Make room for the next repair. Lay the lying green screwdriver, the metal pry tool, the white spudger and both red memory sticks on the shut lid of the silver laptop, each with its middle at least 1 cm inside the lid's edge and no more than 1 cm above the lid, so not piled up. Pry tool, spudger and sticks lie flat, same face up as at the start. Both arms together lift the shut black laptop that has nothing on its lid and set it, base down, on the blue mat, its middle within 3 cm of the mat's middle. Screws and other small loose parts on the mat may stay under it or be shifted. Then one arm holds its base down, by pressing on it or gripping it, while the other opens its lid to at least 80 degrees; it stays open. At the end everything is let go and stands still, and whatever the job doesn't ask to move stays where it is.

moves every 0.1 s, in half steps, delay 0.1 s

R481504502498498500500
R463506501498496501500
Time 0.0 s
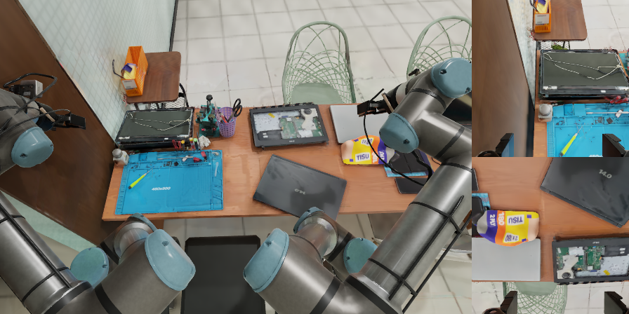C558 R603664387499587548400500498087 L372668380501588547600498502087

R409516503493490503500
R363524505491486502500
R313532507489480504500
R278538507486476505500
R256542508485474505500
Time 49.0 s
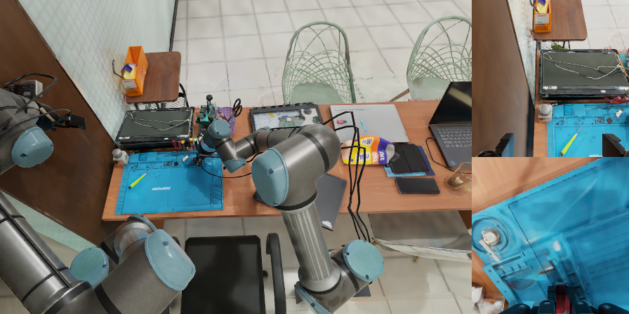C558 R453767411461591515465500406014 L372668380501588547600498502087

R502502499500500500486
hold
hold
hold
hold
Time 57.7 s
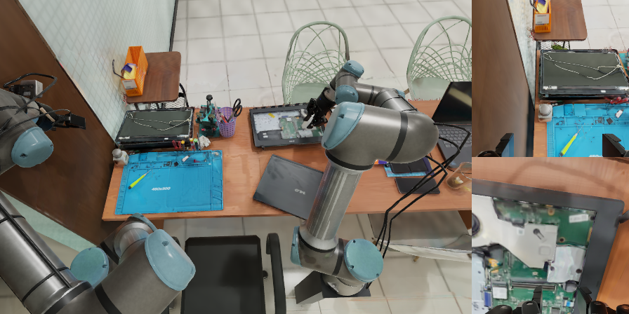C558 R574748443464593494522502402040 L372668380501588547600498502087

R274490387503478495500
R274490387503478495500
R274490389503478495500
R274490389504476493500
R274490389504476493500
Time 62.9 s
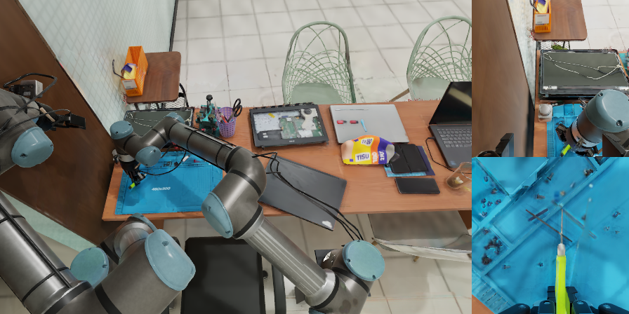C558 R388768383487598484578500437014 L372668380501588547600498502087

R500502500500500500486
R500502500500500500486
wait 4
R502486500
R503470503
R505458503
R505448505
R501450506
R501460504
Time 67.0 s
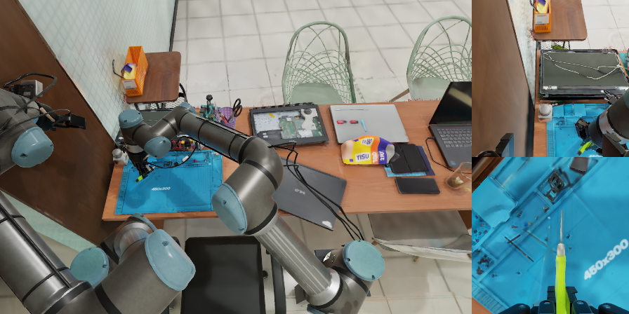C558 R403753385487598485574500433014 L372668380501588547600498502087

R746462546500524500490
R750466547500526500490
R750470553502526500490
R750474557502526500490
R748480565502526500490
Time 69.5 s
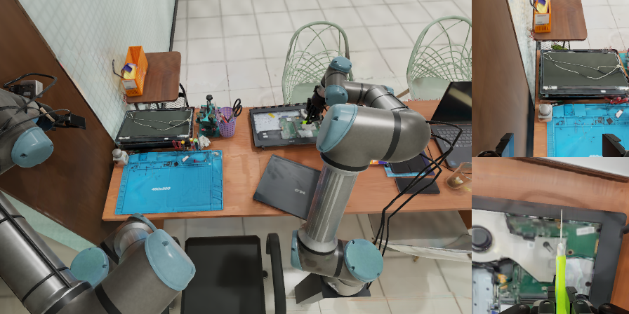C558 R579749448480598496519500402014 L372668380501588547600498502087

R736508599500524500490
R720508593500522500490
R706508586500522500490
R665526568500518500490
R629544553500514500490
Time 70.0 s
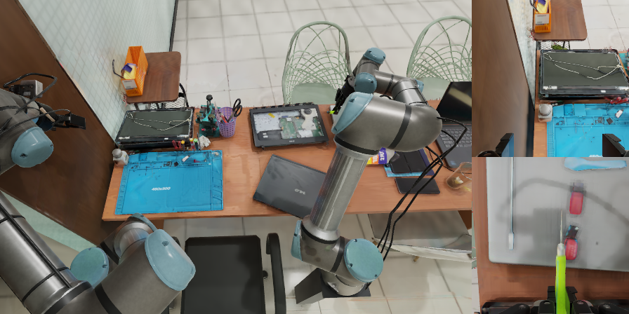C558 R613750463480598499506500400014 L372668380501588547600498502087

R584560534500510500490
R551568520
R526562510
R513552505
R506536501
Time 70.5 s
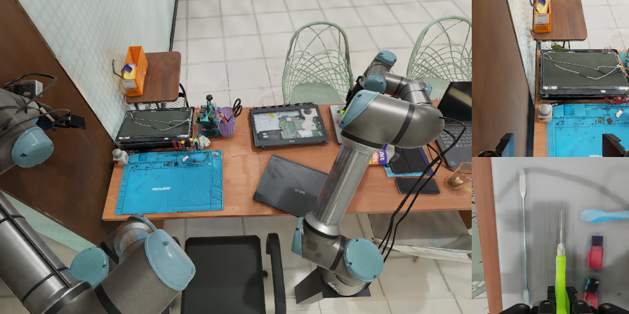C558 R628759470480598500500500400014 L372668380501588547600498502087

R502524499
R500512498500500500516
R500506498500500500516
R500502498500500500516
R500500498500500500516
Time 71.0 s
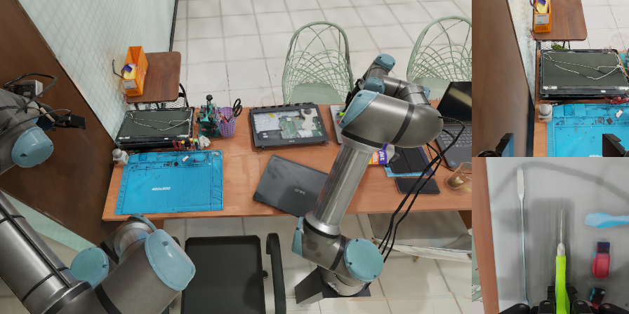C558 R629762470480598500500500400016 L372668380501588547600498502087

R500500498500500500510
hold
hold
hold
hold
R500496502
R500496502
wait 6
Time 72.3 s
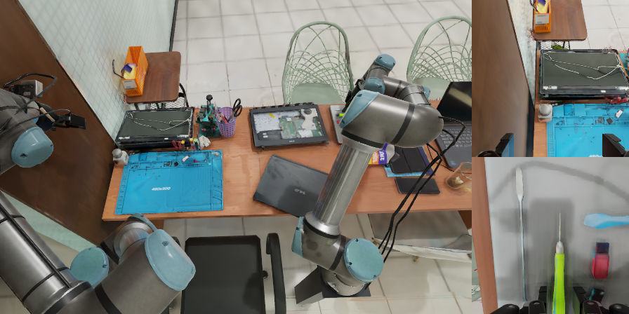C558 R629762470480598500500500400030 L372668380501588547600498502087

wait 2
R500486500 L518504500
R500472500 L537508501
R493438496 L586518502
R485408492498502500500 L629528504
R440402474492516498500 L671540506
R400406456486530497500 L700550506
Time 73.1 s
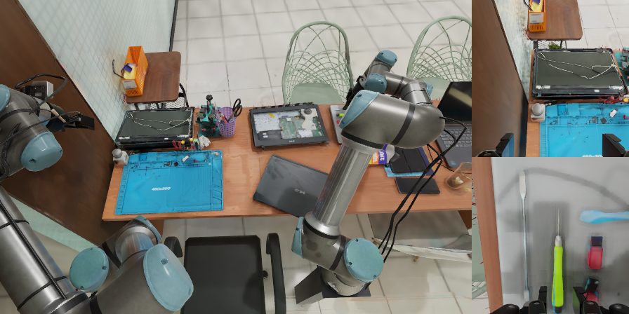C558 R628756470480598500500500400030 L380669380501588547600498502087

R360420438482544496540 L716560508
R335432424479550493540 L724568508
R327442408477556493540 L728578511499500496500
R326448393475560492540 L729584513497498493500
R345460367475562492540 L727592515496498489500
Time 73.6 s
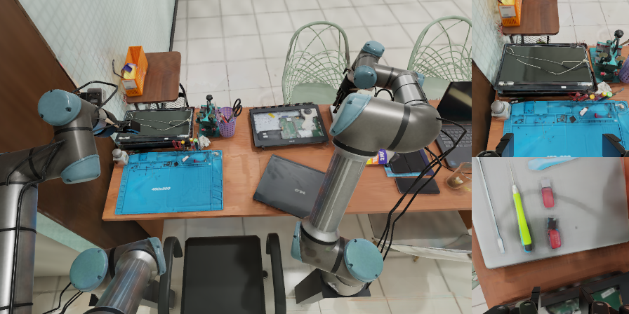C558 R608743461482598495478491403051 L412678382501588547600497502087

R364468345473564492529 L727600515495498486500
R401482320473564492518 L722608518495498485500
R430492302475562492518 L720614519493498484500
R463504292475558492507 L717618521493498484500
R485512287477554493500 L715622520493496484500
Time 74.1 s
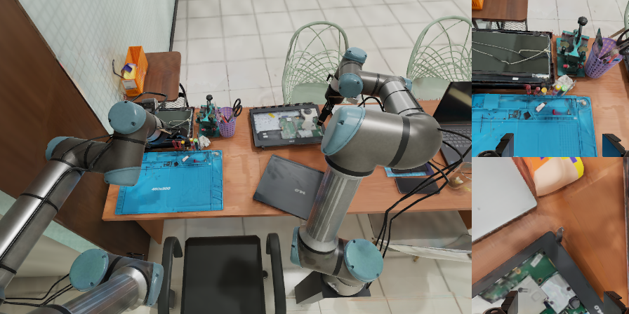C558 R590738438483598488448481417087 L445693386507589545599491503087

R500516284477552493500 L713624520493496484500
R510520283479552493500 L713622522493496484500
R512520283479552493500 L712622524493498484500
R515522282479552493500 L712624524493498484500
R515522282479552493500 L712624524493498484500
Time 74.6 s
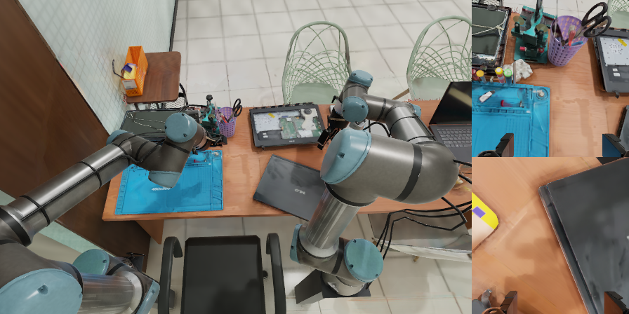C558 R589740405483597481427475437087 L477711389514590541598482506087

R515522282479552493500 L712624524493498484500
R515522282479552493500 L712624524492498484500
R513522281479550493500 L714624526492498484500
R512526291479550493500 L708624525492498484500
R512528303479548493500 L702622523493498484500
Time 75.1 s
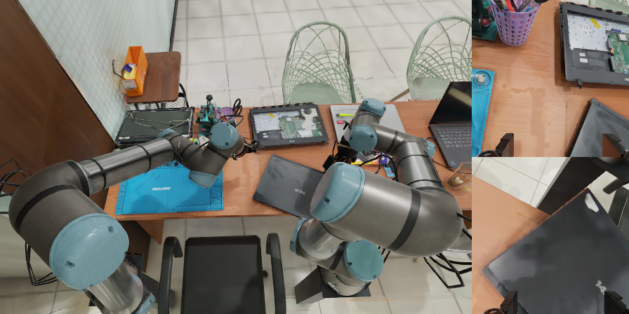C558 R592743373481595476412473462087 L508730393521590538596475507087

R509546342482538496500 L664624518495498486500
R506564378488528497500 L630624514496498489500
R502566422492518498500 L586606508497498493500
R501562453496510499500 L552588504
R500544475 L529560501
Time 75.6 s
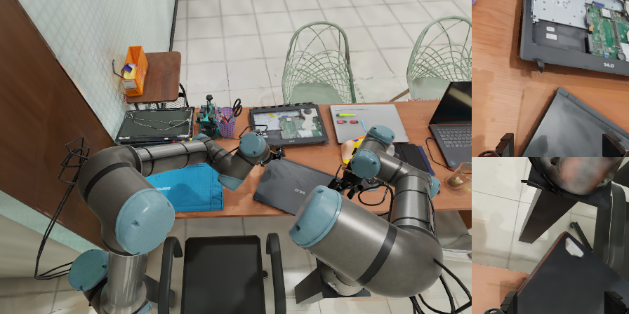C558 R593749351479594472406473480087 L531747396526590536595469509087

R499528487 L514538501
R499518494 L508520500
R499510496 L504510501
R500506498 L502504500
hold
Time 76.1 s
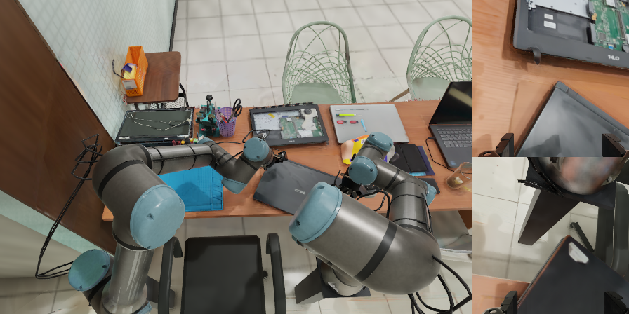C558 R593754349478594472405473482087 L534753396526590536594468509087

hold
hold
hold
hold
hold
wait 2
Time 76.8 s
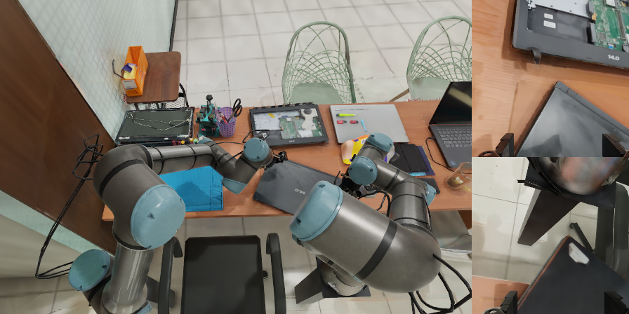C558 R593754348478593472405473482087 L534753396527589536594468509087

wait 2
R498518501 L502518500
R498536501 L504536501
R497552503 L506552501
R496564501 L506564501
R496564501 L504564501
R496560501 L502562499
R496554501 L502556499
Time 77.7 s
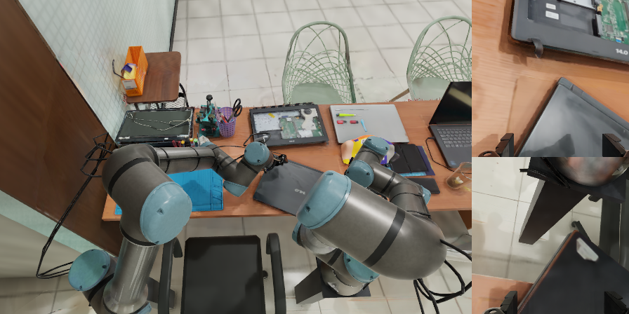C558 R593761349478594472405473482087 L535760397527589536594468509087

R496548501 L502550499
R496536499 L500538498
R496524499 L500526498
R496514499 L499516498
R497508497 L499510498
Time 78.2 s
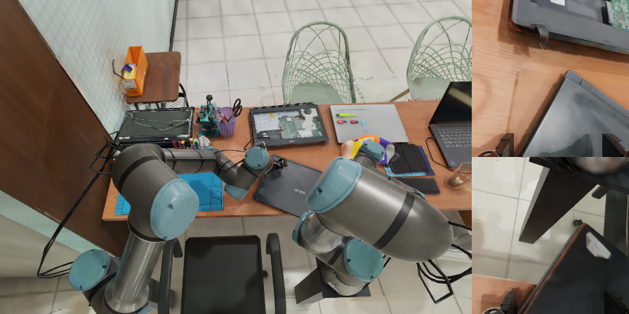C558 R593767349478594472405473482087 L535766397527589536594468509087

R497506497 L499506498
R497504497 L498504500
hold
hold
hold
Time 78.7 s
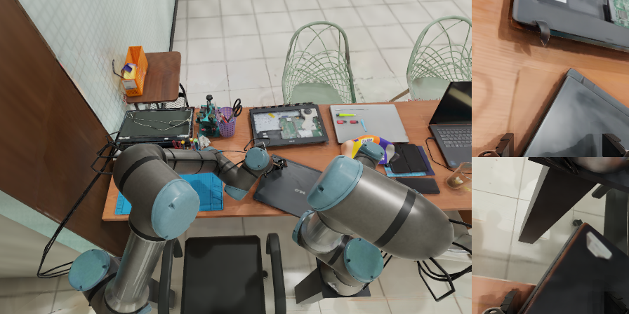C558 R592768349478594472405473482087 L535767396527589536594468509087

hold
hold
R500500502 L500500500
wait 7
R494498507 L508500494
R492500506 L510500492
R492500506 L510500492
R493500504 L510498492
R493500504 L509498496
R493500503 L509498496
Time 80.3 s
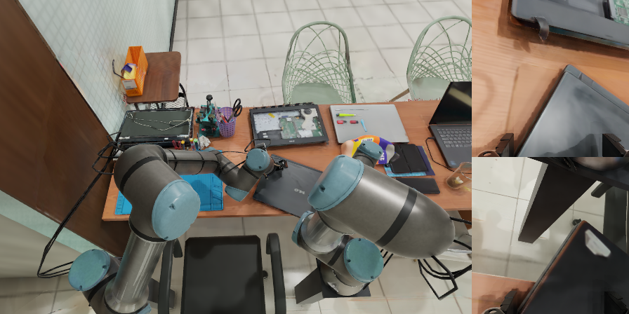C558 R592768350478594472405473482087 L536768396526589536594468510087

R493496503 L510494494
R493494503 L510492494
R494488501 L510484492
R494480501 L512478493
R496468501 L512464493
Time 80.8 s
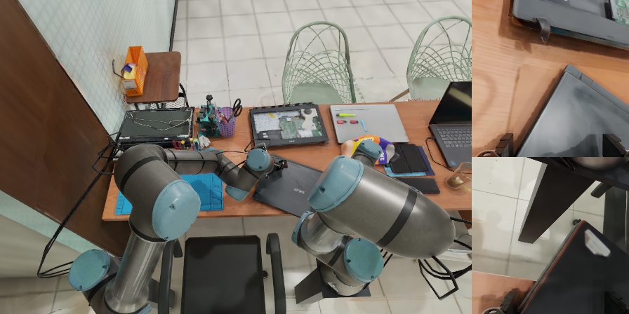C558 R591767350479594472405473482087 L535768396525590536595469510088

R496458501 L514450495
R496450501 L514438495
R496444501 L514432495
R496446501 L514434495
R496450501 L514438495
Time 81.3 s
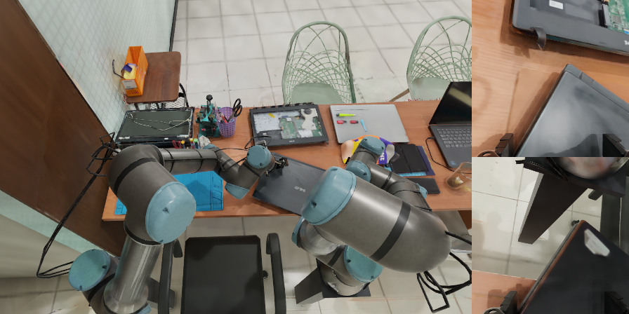C558 R592761350479594472405473482088 L535762395525590536595470510088

R496464501 L514450495
R494476501 L514464495
R494486501 L514474495
R494494501 L514480495
R494496501 L514484495
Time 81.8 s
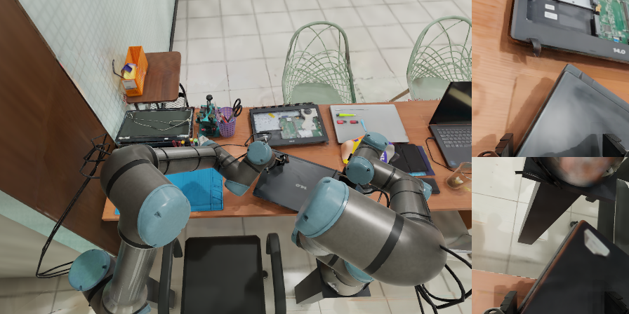C558 R592756350479594472405473482088 L535757395525590536595470510088

R496498501 L514486495
R496498501 L514486495
R496498499 L514486495
R496500499 L514486495
R496500499 L514486495
R496500501 L514486495
R494500501 L514488495
R485500501 L501488494
R477500503500498502500 L490488491501500496500
R466500504500496502500 L478488491501498496500
R460500505501494502500 L468488488501496496500
R457500506501494502500 L464488487501494496500
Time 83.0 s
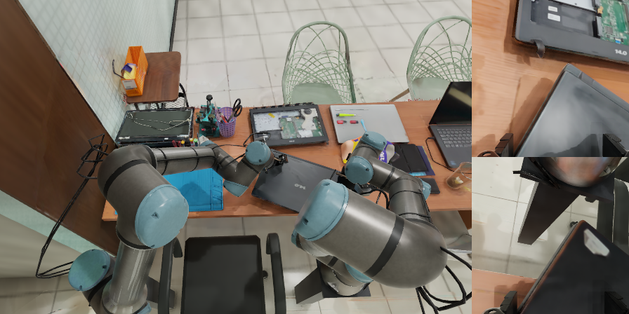C558 R590756351479594471405473482088 L533757395525590536595470511088

R455500506501492502500 L462488487501494496500
R455500506501492502500 L462488489501494496500
R459500507500494502500 L465488490
R459500507500494502500 L465488490501496496500
R459500507500494502500 L465488490500494498500
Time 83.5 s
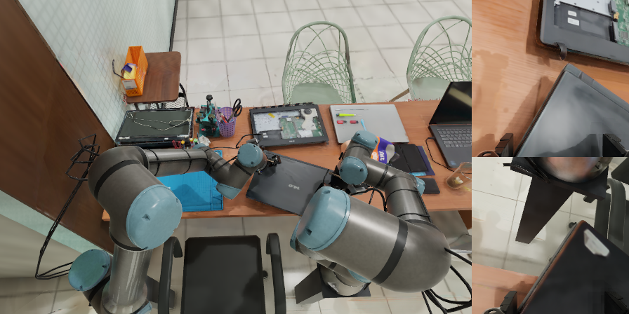C558 R584756351480594471406473478088 L526757394524590537594469514088

R457500506501494502500 L463490489500494498500
R457500508501492502500 L462490489500494498500
R455500508501492502500 L461490491501494496500
R455500508501492502500 L461490491501494496500
R455500508501494502500 L461490491501494496500
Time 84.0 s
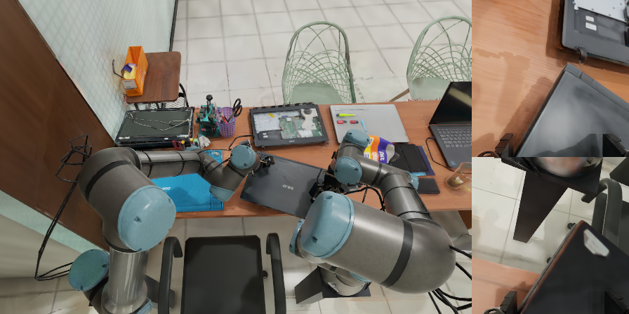C558 R580756352481594470407473475088 L520757393522590538594470517088

R459500507500494502500 L465490492501494496500
R457500508500494502500 L465490492501494496500
R457498508500494502500 L465490492500494498500
R457498508501494502500 L463490491500494498500
R455498508501494502500 L461490491500494498500
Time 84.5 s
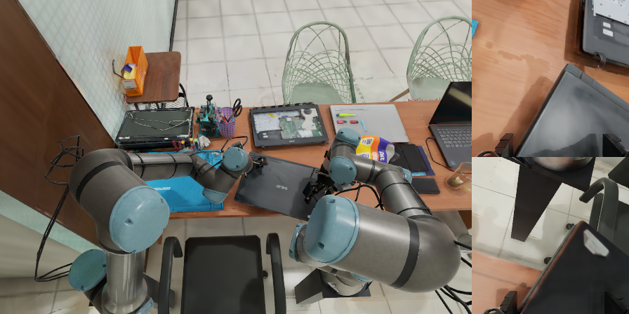C558 R574756353482593469408473472088 L513757392521590538593469520088

R455500510501492502500 L461490491501494496500
R455500510501492502500 L459490490501494496500
R453500509501492502500 L459490490501494496500
R459500509500494500500 L465490492501494496500
R459500509500494500500 L467490492
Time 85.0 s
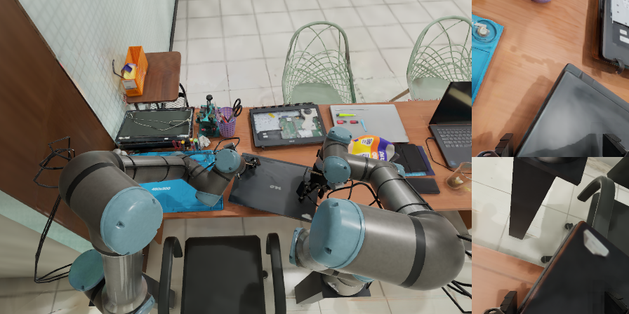C558 R568756354483593469409473468088 L505757390519590539592469524088

R457498508500494500500 L467490492501494496500
R456498510500494502500 L465490492500494498500
R455498510501492502500 L463492491500494498500
R453498509501492502500 L461492491500494498500
R453500509501492502500 L459492492503494497500
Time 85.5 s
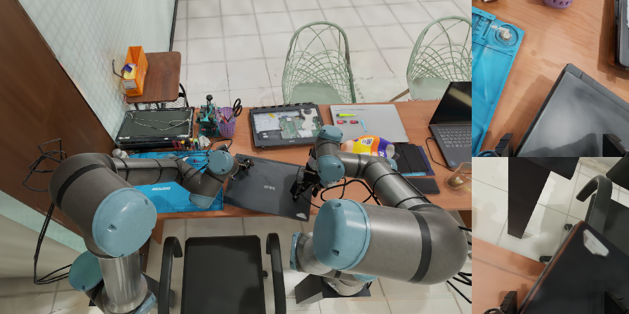C558 R562756355485593468410473465088 L499756389518590540591470528088

R453500509501492502500 L459490492503494497500
R457500508501494502500 L465490494503494497500
R456500510501494502500 L465490494501494496500
R456498510500494502500 L465490494501494496500
R455498510500494502500 L463492493501494496500
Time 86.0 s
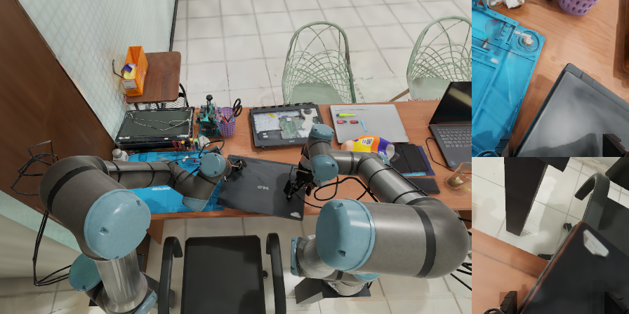C558 R556756356486594468412473462088 L491756388517590541590469531088

R454498512500494502500 L463492493500494498500
R452498511500492502500 L461492493500494498500
R452498511501492502500 L461492493500494498500
R452498511501492502500 L461492493500494498500
R455500510501494502500 L465492494
